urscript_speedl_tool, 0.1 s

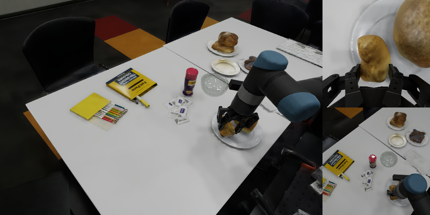R 287 568 479, -9 100 1, 99 9 -9, 49. Camera 608, 5 71 71, 100 -7 0

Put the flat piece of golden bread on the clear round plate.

speedl(in_tool([0.001, 0.000, 0.004, 0.00, 0.00, 0.00]), a=5)
rq_move(137)
